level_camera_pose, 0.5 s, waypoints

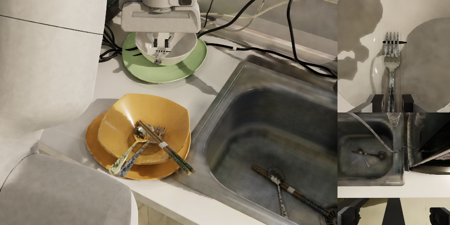R 451 379 259, 1 100 5, 86 1 -51, 78. L -14 643 830, 0 98 -21, 100 -1 -4, 20. Camera 733, 1 74 67, 100 -1 0
R613595315501600505586501449078 L496661458500598479600499496020

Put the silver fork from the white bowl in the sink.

L496670459499598480600500495021
